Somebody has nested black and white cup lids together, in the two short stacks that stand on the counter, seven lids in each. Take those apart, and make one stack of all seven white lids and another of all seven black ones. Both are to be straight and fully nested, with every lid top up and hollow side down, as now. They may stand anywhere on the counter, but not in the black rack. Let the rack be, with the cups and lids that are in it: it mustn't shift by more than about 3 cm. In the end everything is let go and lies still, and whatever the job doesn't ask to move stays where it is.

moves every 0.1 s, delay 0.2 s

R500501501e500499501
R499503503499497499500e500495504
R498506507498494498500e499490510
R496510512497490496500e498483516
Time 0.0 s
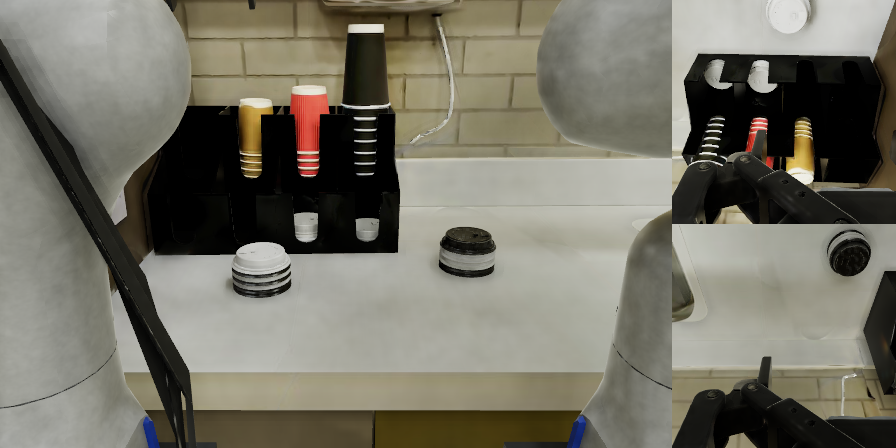C520 R575495416499588548400498500087e558450267 L464496417500590544400501499087e444448270

R494513517496487495500e497476524
R491517523495483494500e496470533
R490520528495480493500e496464541
R490524532494477492500e495460550
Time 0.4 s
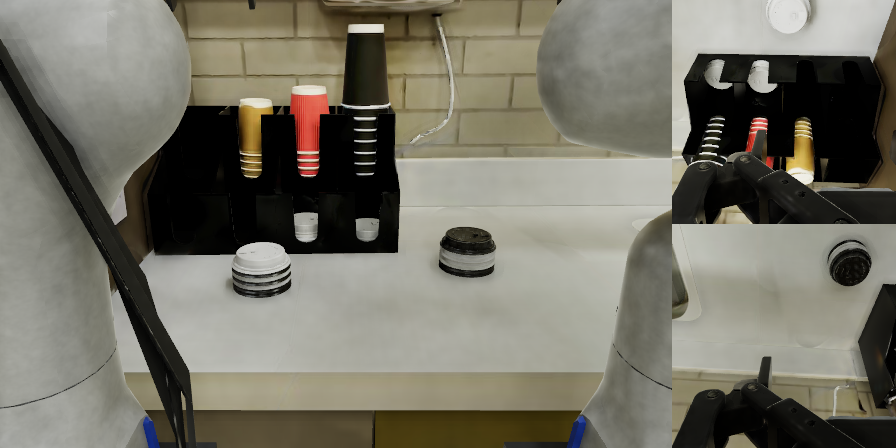C520 R574498418498589545400502492087e558447270 L464496417500590544400501499087e444448270

R490529535493475492500e495458558
R490535537492473492500e495458565
R490540539492471492500e495460572
R490545539492470493500e496463577
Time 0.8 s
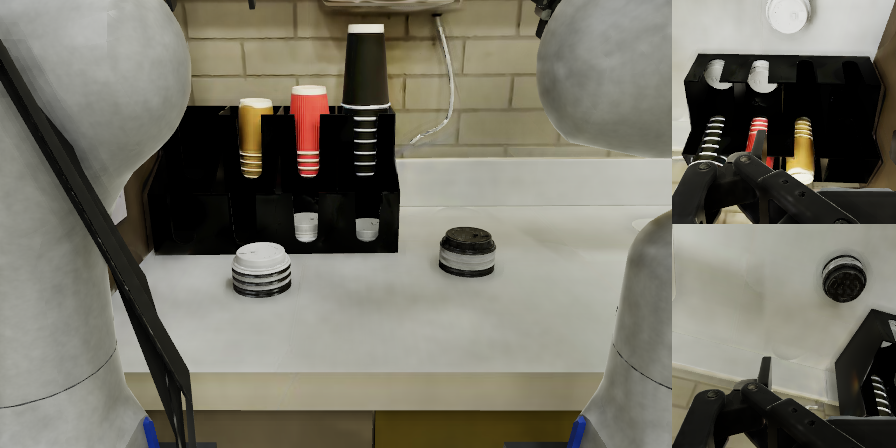C520 R570505423495592540404507472087e558439279 L464496417500590544400501499087e444448270

R489550539493469494500e497467581
R488554537493468495500e498472584
R486558535493468496500e500478586
R485561533494468497500e502484586
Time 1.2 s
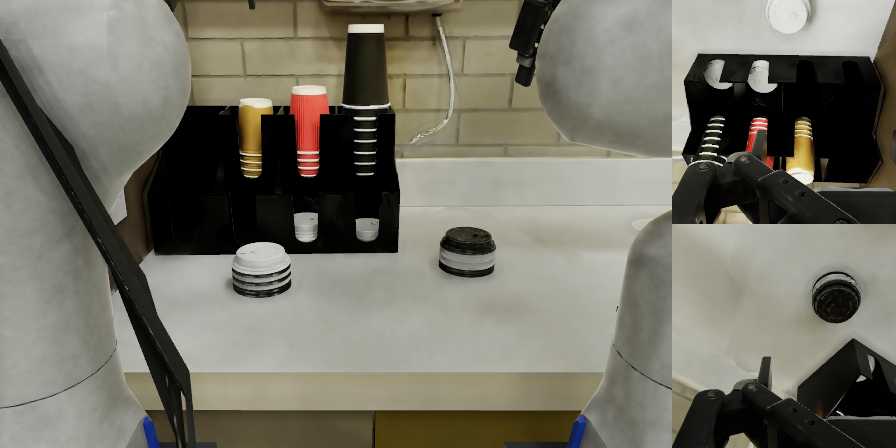C520 R566521433491595529420510441087e558428300 L464496417500590544400501499087e444448270

R484563530495468499500e503490586
R483564527495469500500e504496584
R483563523496471501500e505501580
R483561521497473502500e506506576
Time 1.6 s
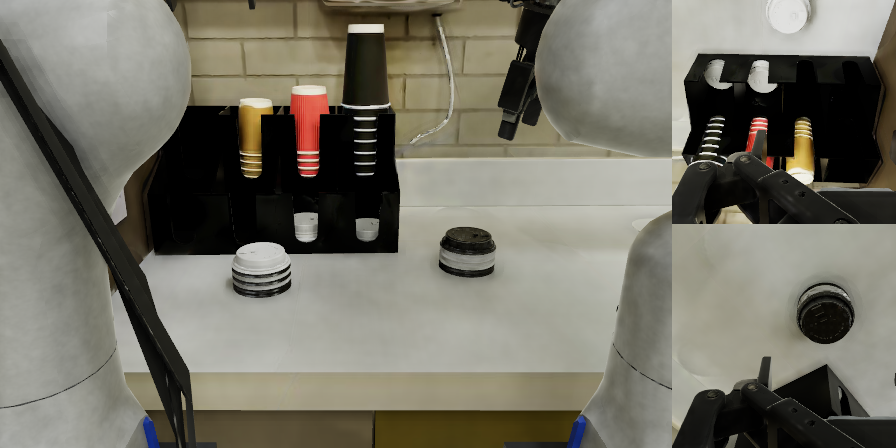C520 R560539439486597518443507418087e558423322 L464496417500590544400501499087e444448270

R483558517498475503500e506509570
R484554514499477503500e506512563
R484549512499479504500e506513556
R485542510500482504500e506514548
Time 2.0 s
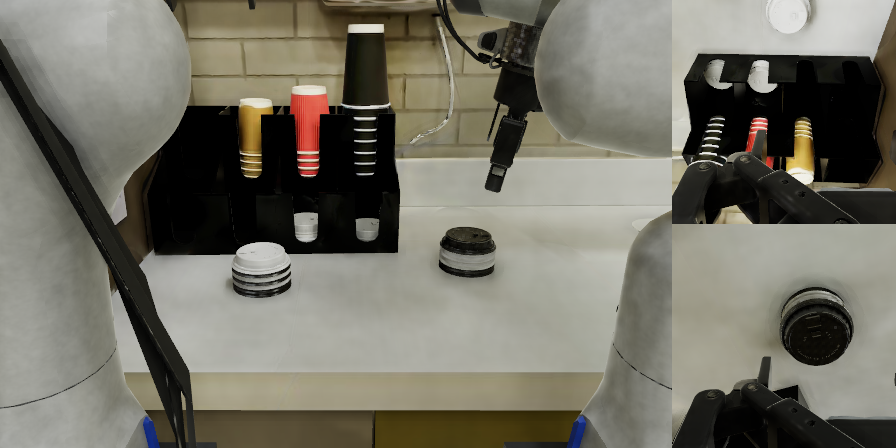C520 R555558441481598508467502406087e560424342 L464496417500590544400501499087e444448270

R486534509500485503500e505513539
R490526509501489503500e505511530
R494516509502492502500e504508520
R497507509502496502500e503505511
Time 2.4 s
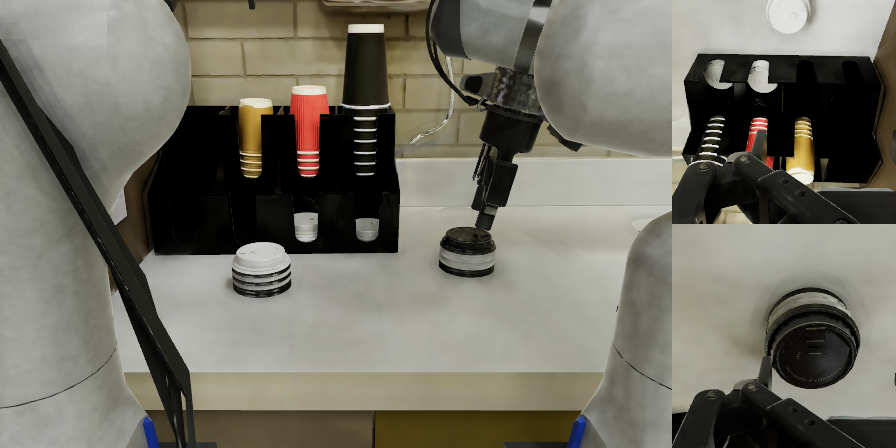C520 R551571441478598502485498401087e561427355 L464496417500590544400501499087e444448270

R499500509502498502500
R499497509503499501500
R499496508
R499496507
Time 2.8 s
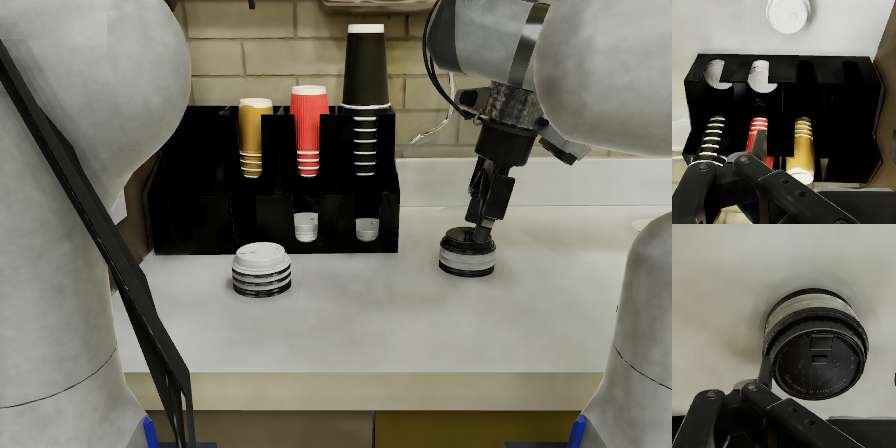C520 R550575441477597500489498401087e562429359 L464496417500590544400501499087e444448270

R499497506
R500497506
R500497506
R500497506
R500497506
R500497505
R500498503
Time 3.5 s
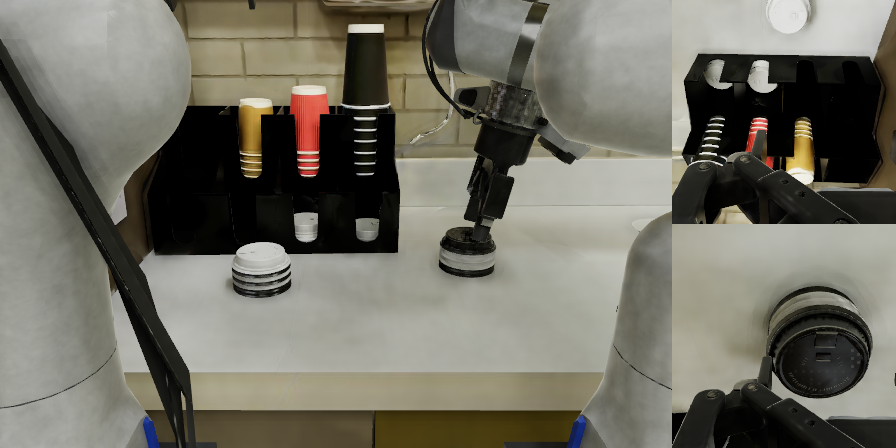C520 R550575442477597501490499401087e562429359 L464496417500590544400501499087e444448270

R500498502
hold
hold
hold
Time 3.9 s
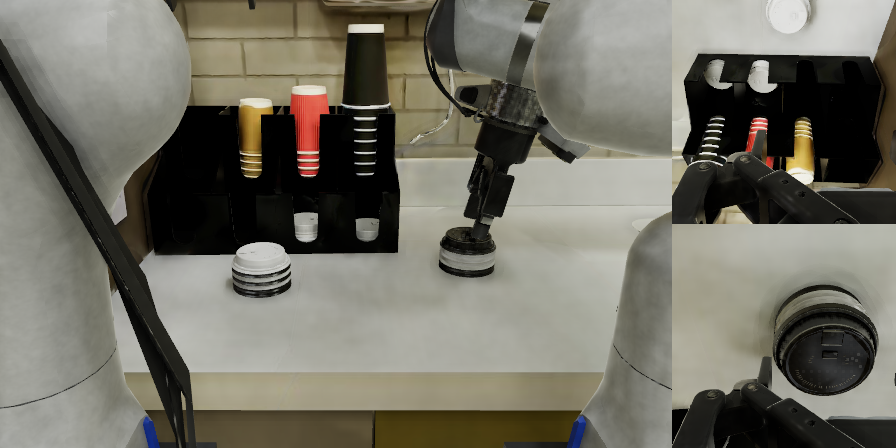C520 R550574443476597503490500401087e562429359 L464496417500590544400501499087e444448270

hold
R498503502 L500514500497500500500
R495506504 L501528501493501500500
R495509504 L502541502491501500500
R496512504 L503548505491502500500
R497512503 L505547507492502500500
R498511502 L507548508493502500500
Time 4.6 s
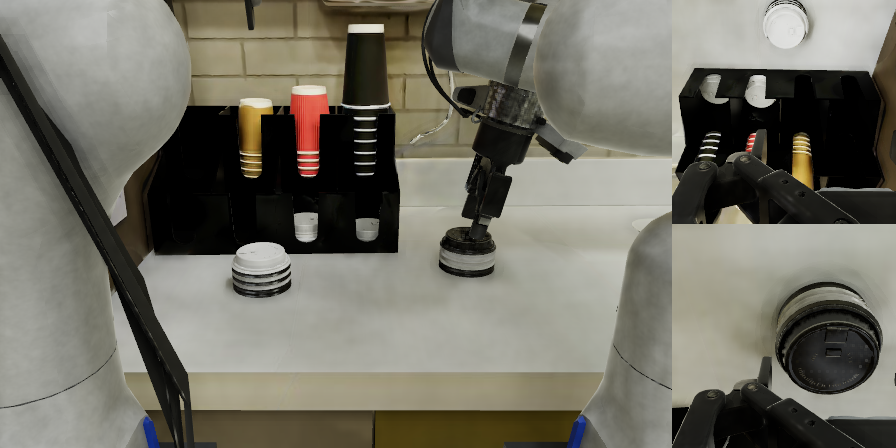C520 R549575444476597503490501400087e562429360 L463502416500592540400501498087e444447272

R498510502 L508548509493502500500
R499509502 L509546509494503499500
R499506502499500501460 L510547510494504499500
R499505502499500501460 L511548510494505499500
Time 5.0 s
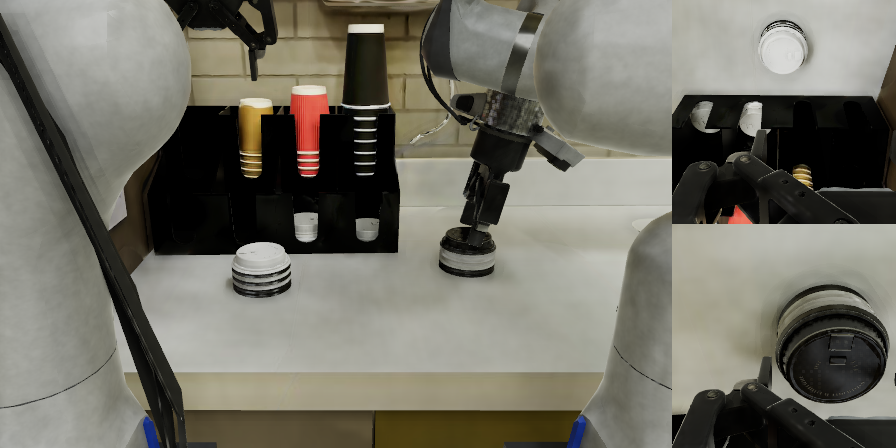C520 R549577444476597503490500401087e562430362 L463516418499595532400499499087e445440279

R499503502500500500460 L512546510494506499500
R500496499500500500460 L512547511496511498500
R500489496500500500460 L513548512498516498500
R500484495500500500460 L512544511499517498500
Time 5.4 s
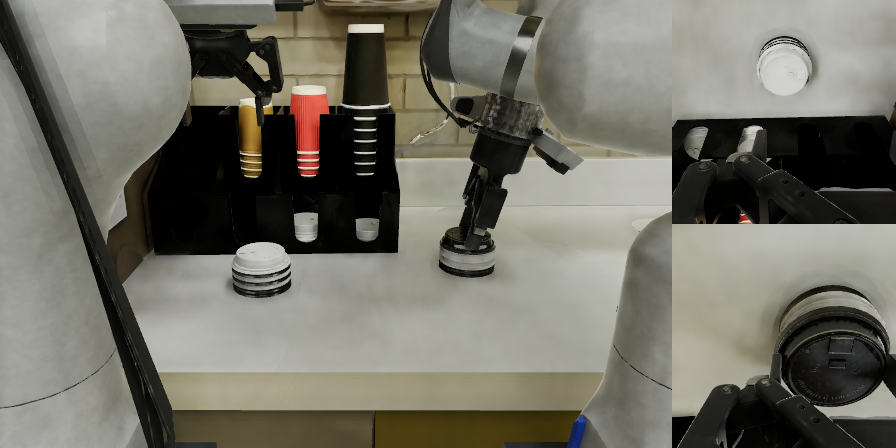C520 R549578445476597503490500401074e563431363 L464532420499597526400498503087e446432292

R498476493 L511546510499519498500
R495470491 L511546511499521498500
R495472489 L510538510500518498500
R483475483 L510539511500521498500
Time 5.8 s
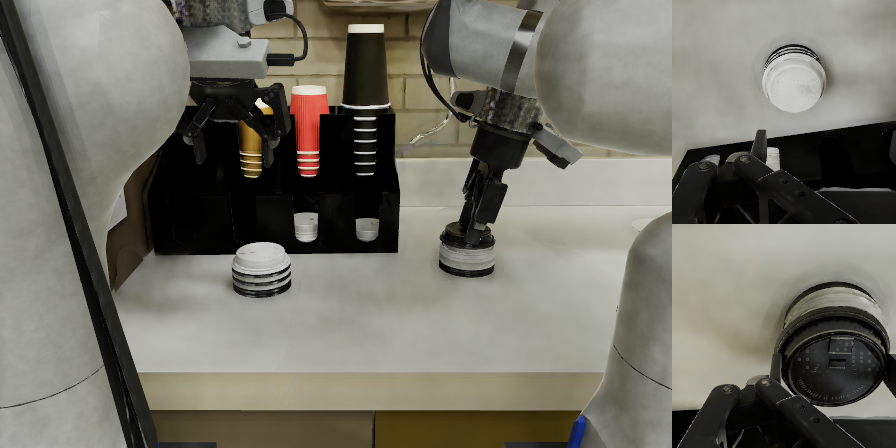C520 R548576446476597504490502401074e562430362 L466545423503597524402498519087e445426306

R472480477 L510540512500523498500
R460486473497501499490 L510538512500525499500
R453491472497501499490 L508536513500525499500
R460494475 L507527513500520500500
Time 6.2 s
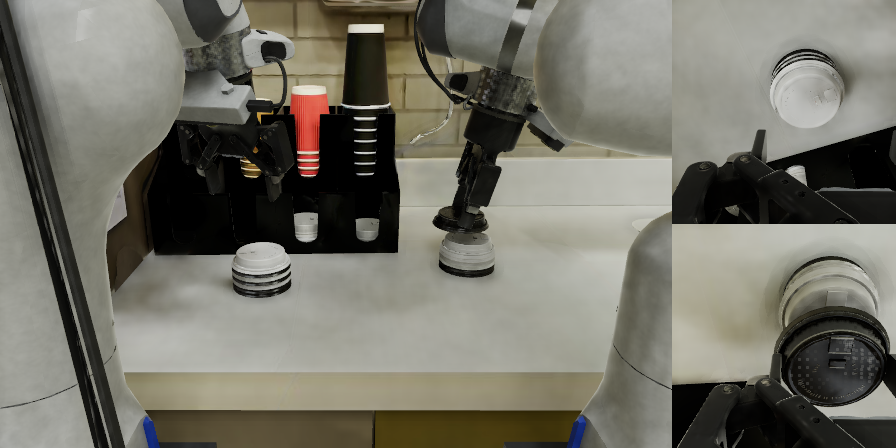C520 R544570445475597504491502400074e561428356 L468556425509597522408500540087e444423321

R461495477 L507522514500520500500
R462496479 L507518514501521500500
R469496482 L506514512501518499500
R465497484 L505513511501519500500
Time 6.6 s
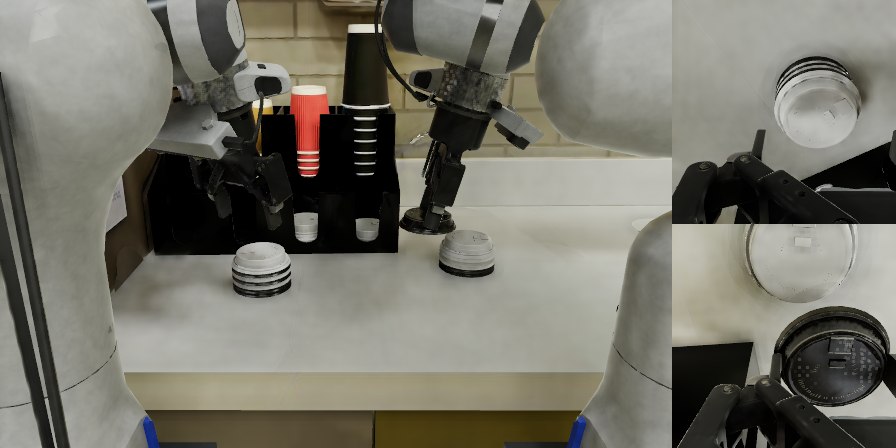C520 R530569439475597502492500400074e557427353 L470565426514597519419500558087e444423334

R462497485 L504513509501521500500
R468497487 L504510509501518500500
R467502488 L504509507501520500500
R468506489 L504509506500523499500
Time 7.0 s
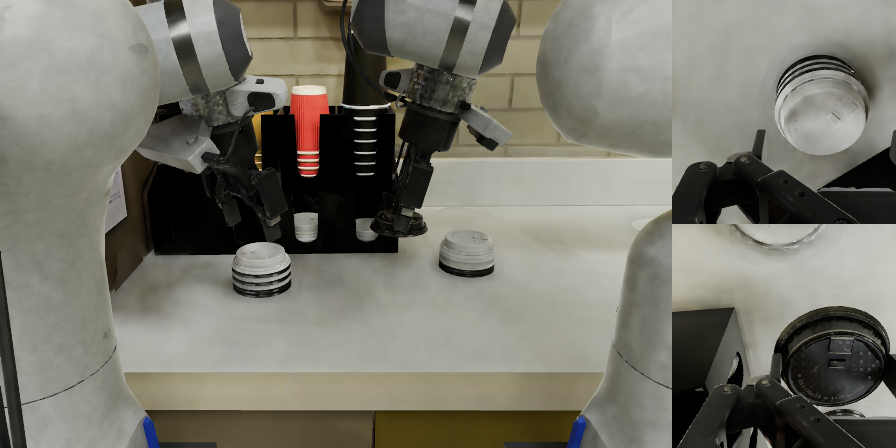C520 R519568437475597501492499400074e555427352 L470569427517597516431500573087e446424341

R477507492 L504506504500518499500
R484516495 L504505504500518499500
R491522498 L505504503500517499500
R494526500 L506503503499516498500
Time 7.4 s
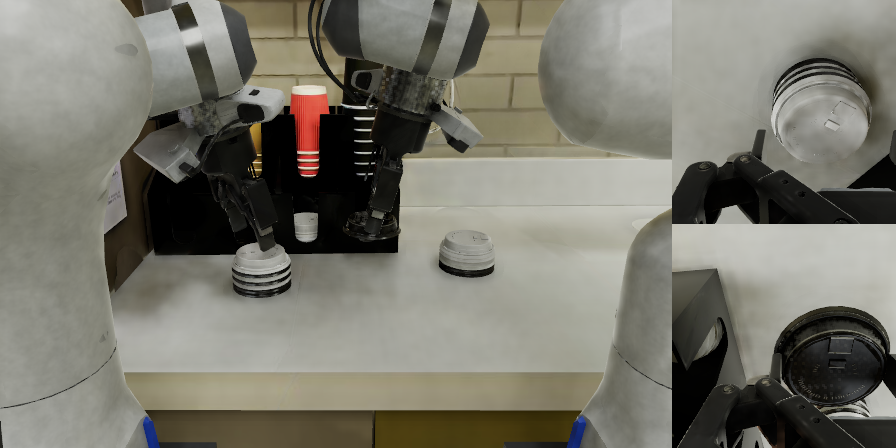C520 R510569434475597502492500400074e553427353 L470572428519597513446499584087e448424345

R495524501 L506502503499513498500
R495521501 L505502503499512498500
R495517501 L505501503499511498500
R496515501 L505501503499510498500
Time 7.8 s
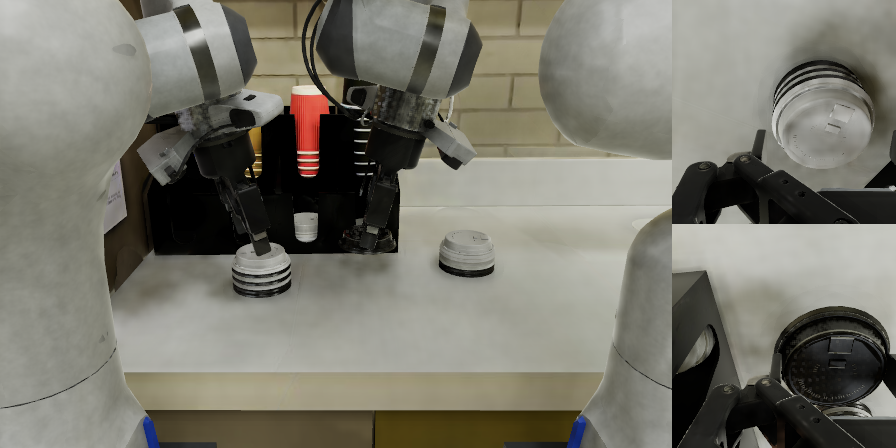C520 R509574434475597502490500400074e553429358 L470573428521597510459499591087e449425347

R496513501 L505501503499509498500
R497513501 L505501503500509499500
R497513501 L505501502500509499500
R497512500 L505500502499508498500
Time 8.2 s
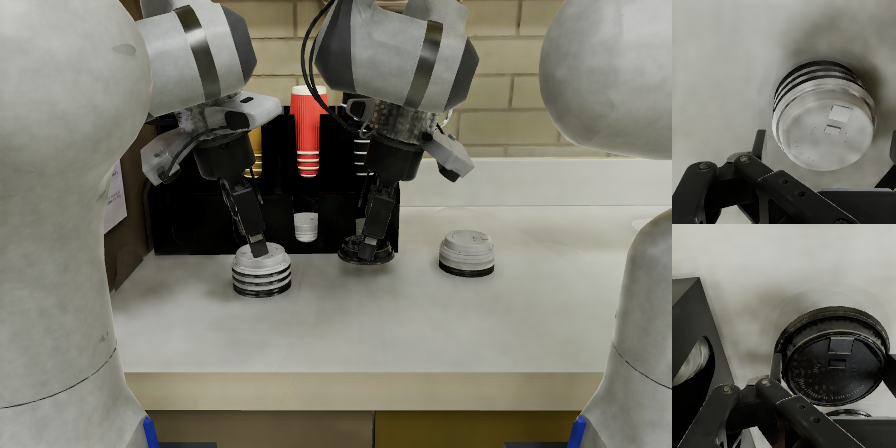C520 R509578434475597502490500401074e552431362 L470574428522597508468499595087e449425348

R497509500 L505500502499506498500
R497506500 L504499502499504498500
R497504501 L504499502
R497503501 L504498502
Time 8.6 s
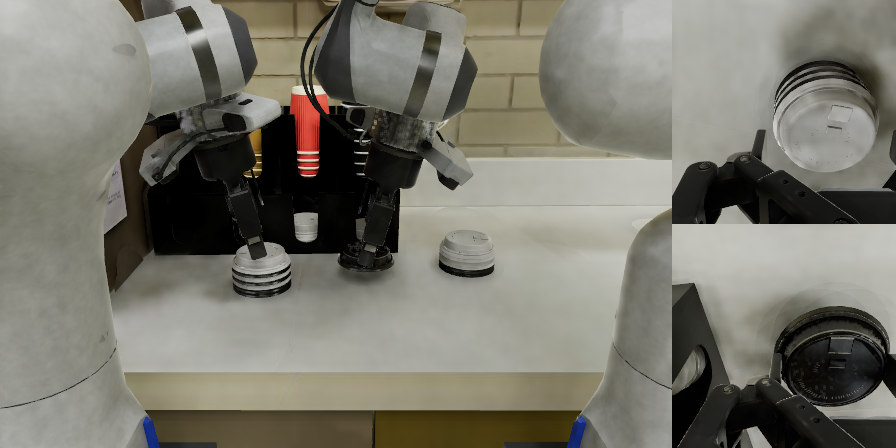C520 R509581434475597502489499401074e552432364 L470575428522597507474499597087e450425348

R498503500 L504498502
R499502500 L504498502
R500502500 L504498502
R500502500 L504498502
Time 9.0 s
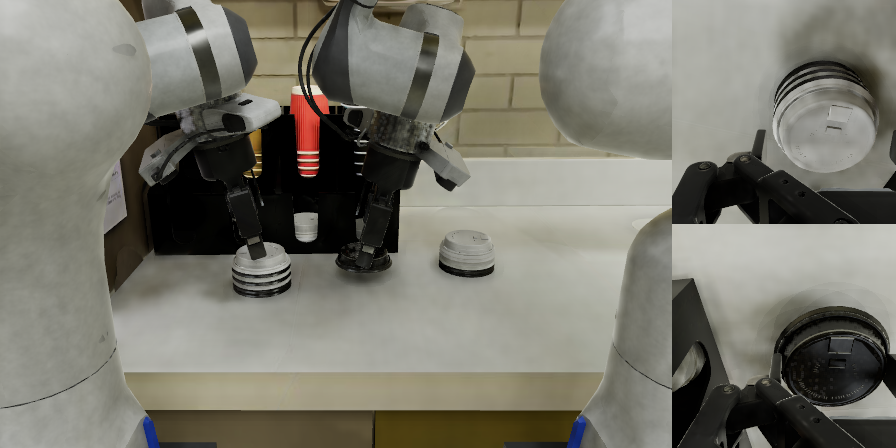C520 R508581435475597502490500401074e552432365 L470575428522597507475499597087e450425349

R500502500 L504498502
R500502500 L503498502
R500502500 L502499501
hold
hold
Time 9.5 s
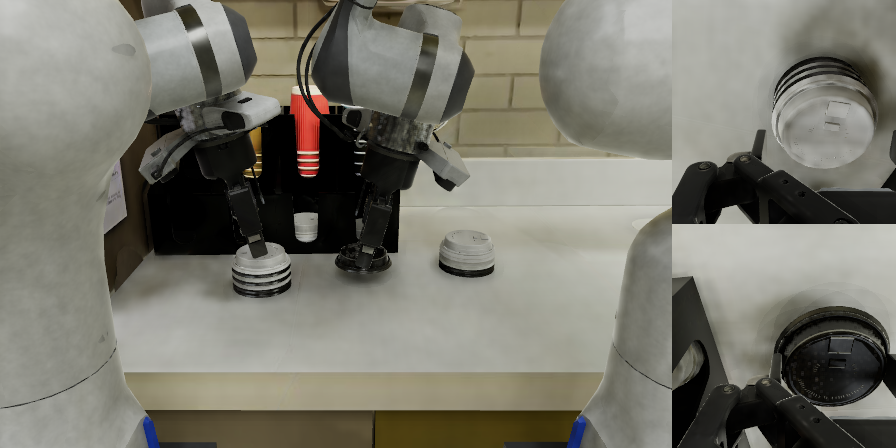C520 R508581434475597502491500400074e552432365 L471574429523597506476500597087e450425349

hold
hold
hold
hold
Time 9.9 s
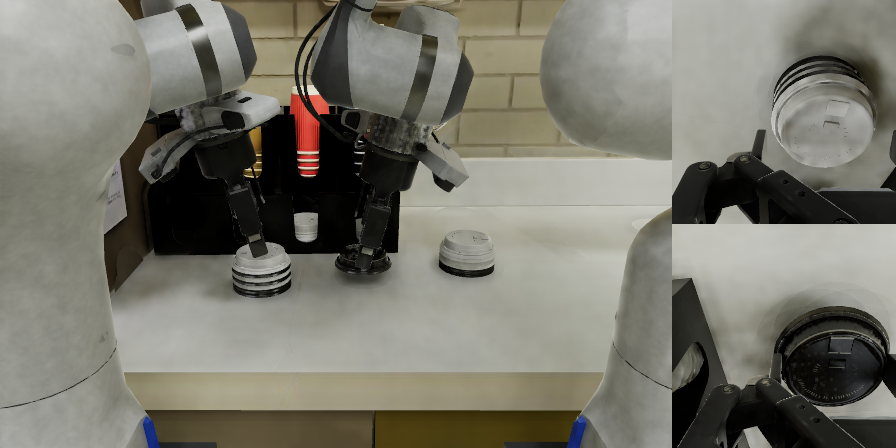C520 R508582434476597502490500400074e552432365 L471574429523597506476500597087e450425349

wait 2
R500506500 L502507502
R499513501 L503515504
R499517501 L503516504
R499519501 L501515503
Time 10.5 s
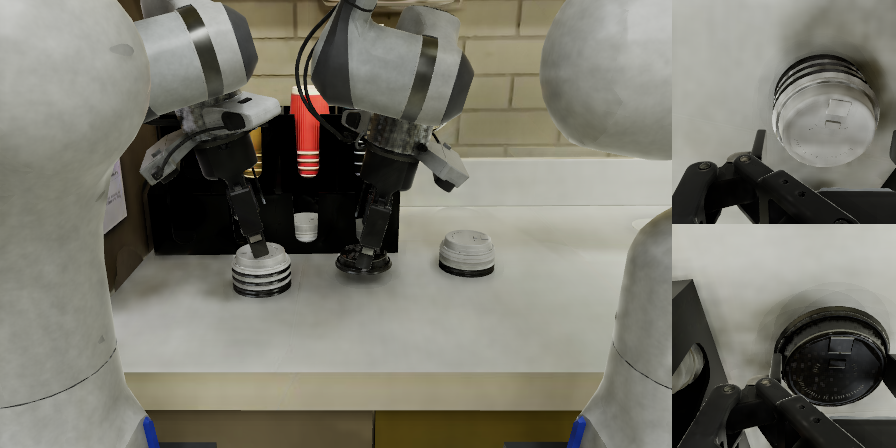C520 R508582435476597502490500401074e552433366 L472575429524597506476500597087e450425349

R499514502500500500514 L500510503500500502460
R500509502500499500513 L500506503501500502460
R500503502500499500513 L500502503501500501460
R500500502500499500508 L500501502502500501460
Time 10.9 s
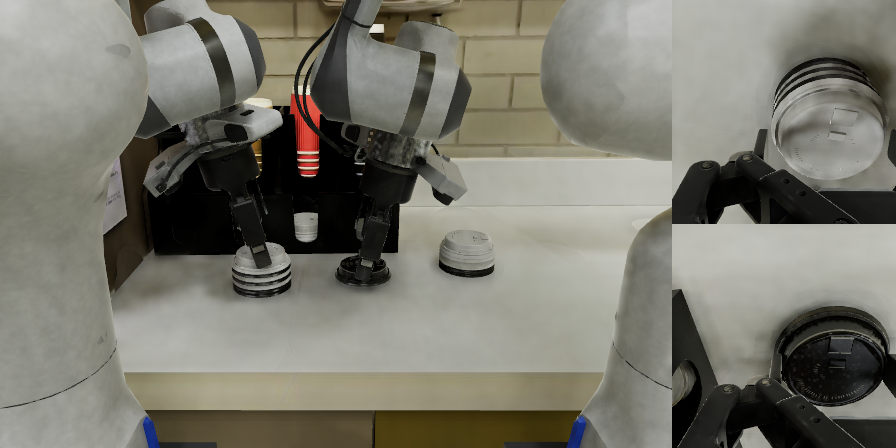C520 R508586434476597502489500401074e552435369 L472578429525597505476502597085e453427353

L500500502501500501460
L499501501501500501460
hold
hold
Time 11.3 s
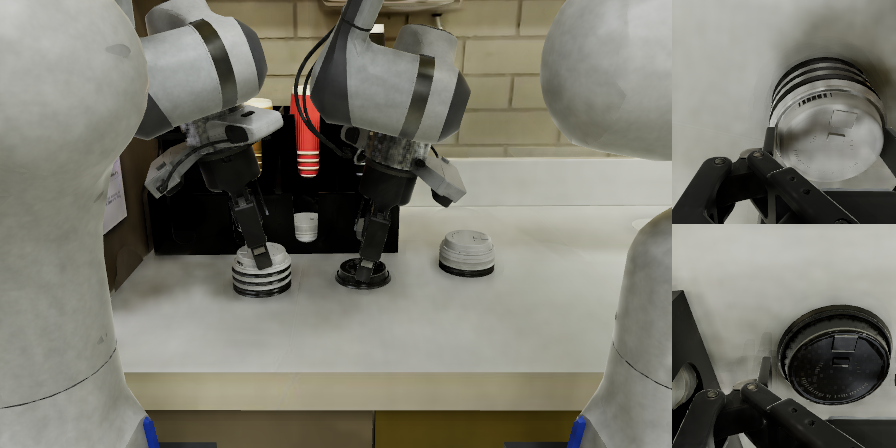C520 R508587435476597502489500401087e552435370 L472579429525597505476501597075e454427354

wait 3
R501491498 L498491499
R502482497 L497482496
R505471496 L499472493
R509462495 L503463490501500500490
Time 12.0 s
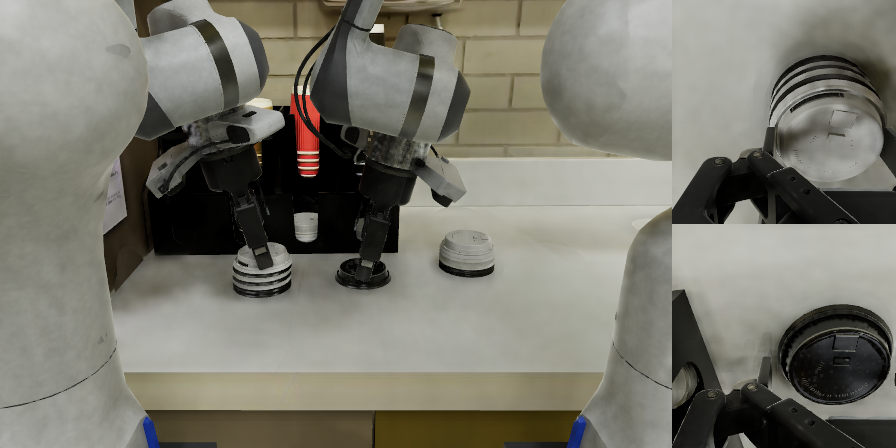C520 R508587435476597502489500401087e552435370 L473579429524597505476501597075e454427354

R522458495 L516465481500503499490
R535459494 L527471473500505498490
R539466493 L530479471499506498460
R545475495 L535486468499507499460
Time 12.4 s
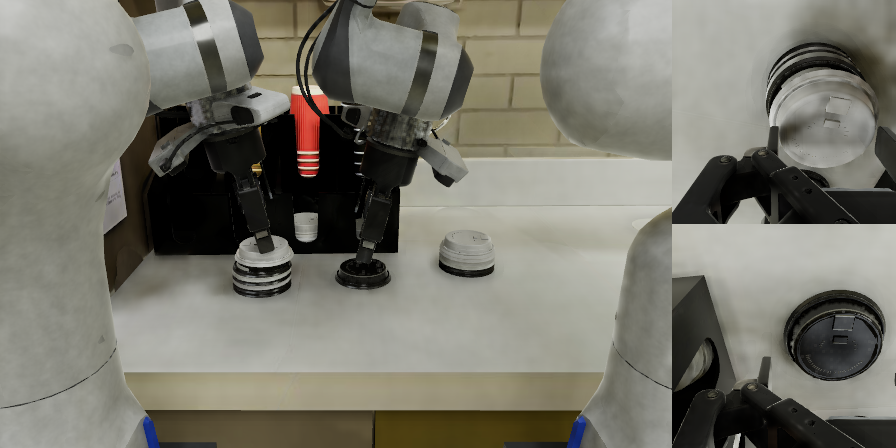C520 R509579436476597502490500400087e552432364 L474572430522597506479499598066e450425348

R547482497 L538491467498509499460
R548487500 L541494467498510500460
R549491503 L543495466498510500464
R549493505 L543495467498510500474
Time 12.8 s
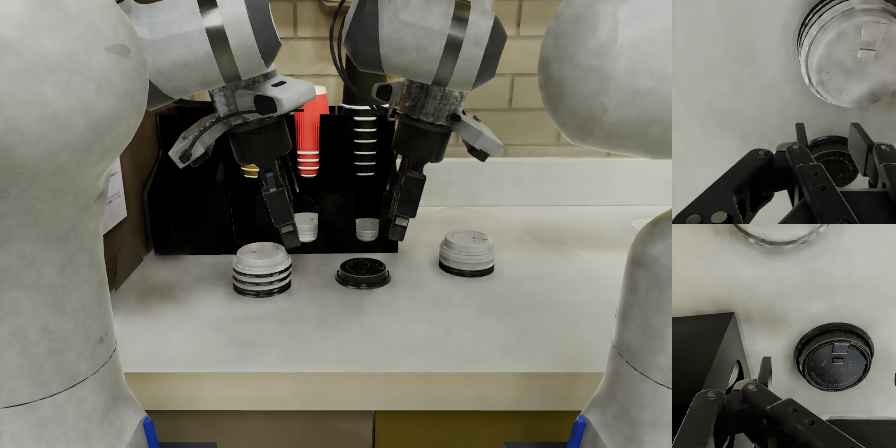C520 R519573438477597502490500400087e555428357 L483569425524597505487499599035e448424343

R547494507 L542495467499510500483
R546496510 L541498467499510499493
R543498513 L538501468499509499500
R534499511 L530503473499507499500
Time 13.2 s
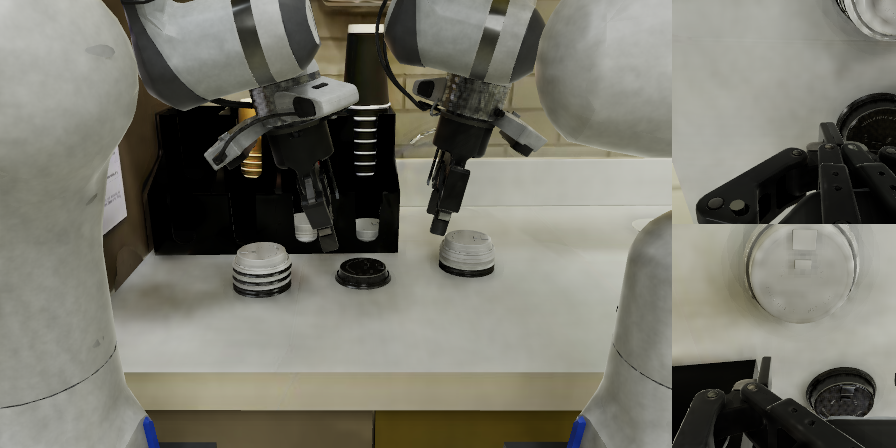C520 R536572441478597502489500401087e558428356 L498569416524597501501499600000e450424341

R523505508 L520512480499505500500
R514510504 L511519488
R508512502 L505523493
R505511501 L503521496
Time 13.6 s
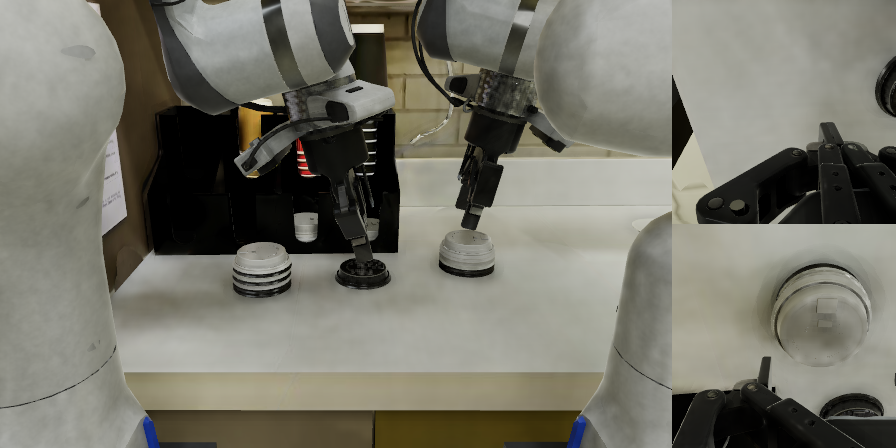C520 R547571444477597503489501401087e561428357 L508570409525597497508500600000e453424341

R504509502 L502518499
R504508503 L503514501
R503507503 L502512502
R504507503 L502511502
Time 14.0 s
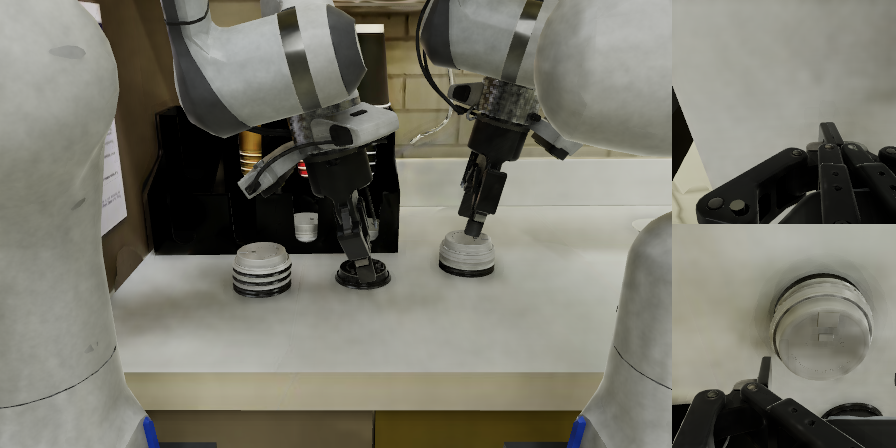C520 R548574443477597501490499401087e562429359 L509576407524597497509501600000e458425345

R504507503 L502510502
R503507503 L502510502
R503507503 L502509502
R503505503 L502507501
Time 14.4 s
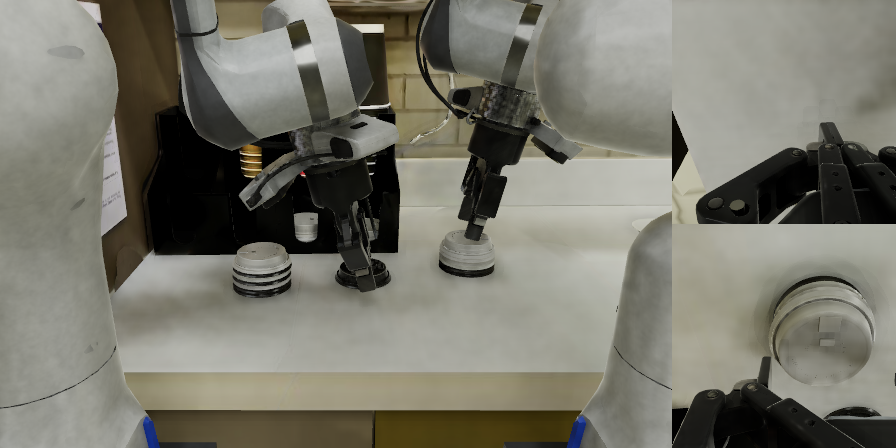C520 R548575443477597501490498401087e562430361 L509579407524597497509501600000e461426347

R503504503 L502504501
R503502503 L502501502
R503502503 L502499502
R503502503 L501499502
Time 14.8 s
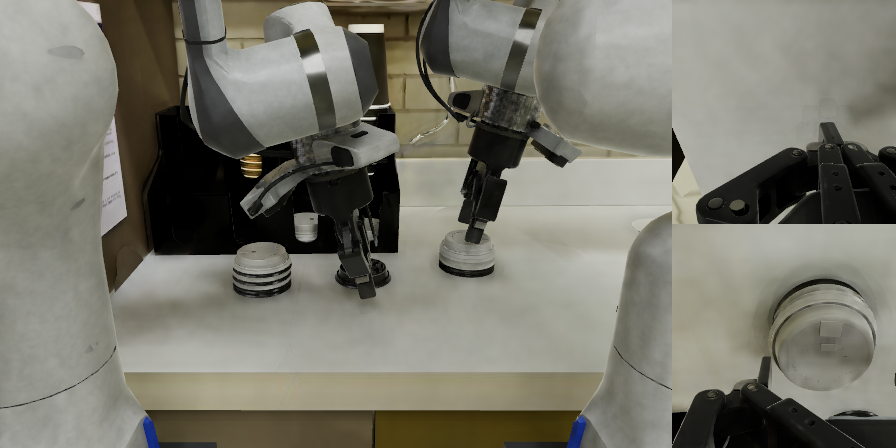C520 R548576443477597501490498401087e562430362 L509582407524597497509501600000e463427349

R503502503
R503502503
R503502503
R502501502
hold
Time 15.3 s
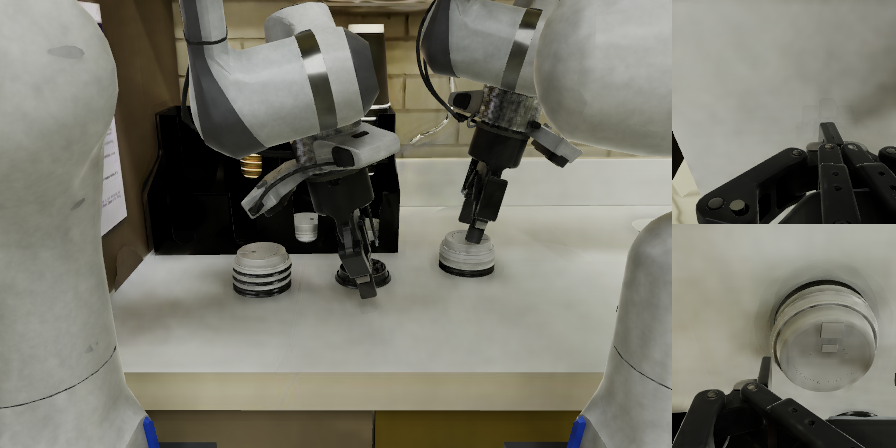C520 R548577444477597501490499400087e562430362 L509582407524597497509501600000e464427349

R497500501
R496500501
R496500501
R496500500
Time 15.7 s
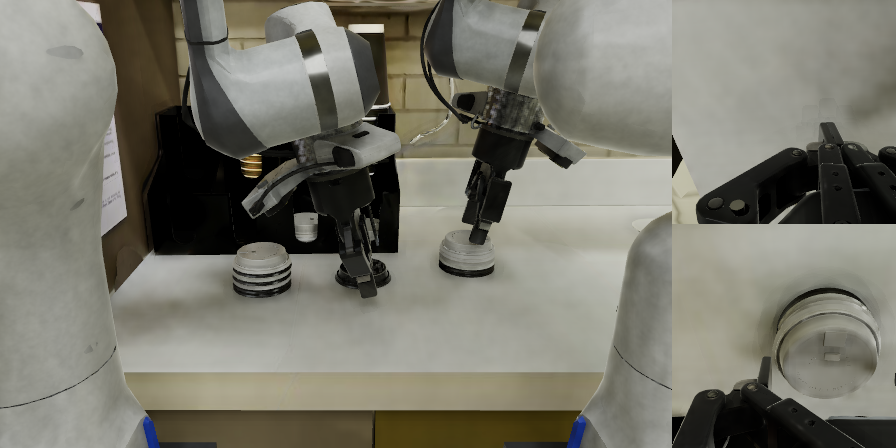C520 R549577444477597501490499400087e563430362 L509581407524597497509501600000e464427349

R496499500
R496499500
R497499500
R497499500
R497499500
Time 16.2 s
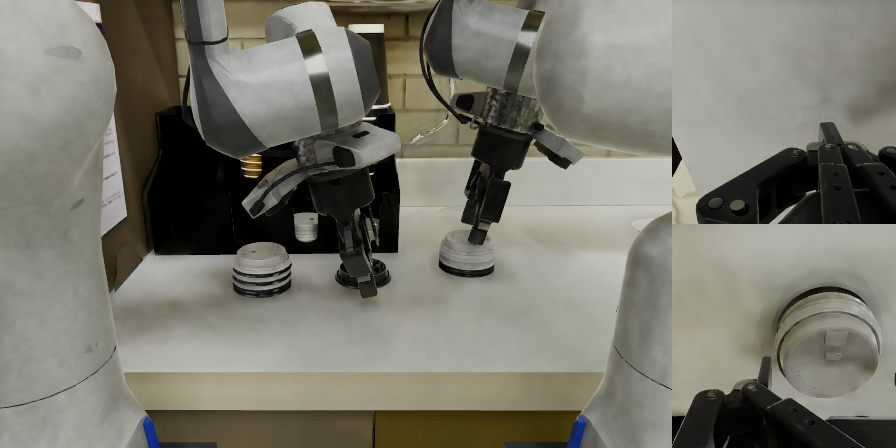C520 R549577444477597501490499400087e563431363 L509581408524597497509500600000e464427349

R496505502
R496511504
R496512503
R497512503
R497508502500501501460
R497503502501501501460
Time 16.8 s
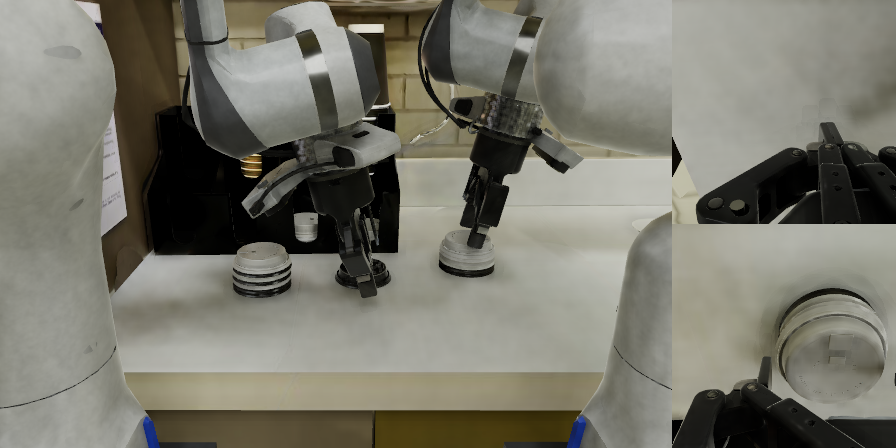C520 R549579445477597502490499400087e563431364 L509581408524597497509500600000e464427349

R497500501501501501460
R497499501501501502460
R497499500500501502460
R497499500500500501460
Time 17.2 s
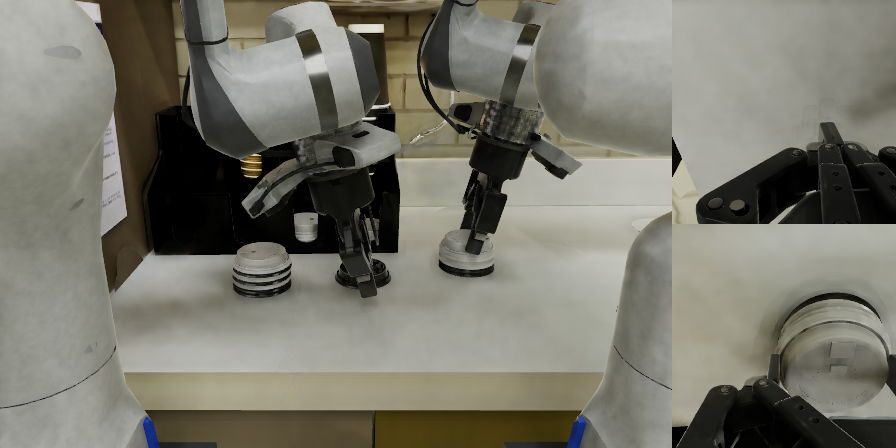C520 R549581445477597502490500400076e563432366 L509581408524597497509500600000e464427349

R497499500
R496499500
R496499499
R496499499
R497490497 L500490499500501500540
R497480494 L500479499500501500540
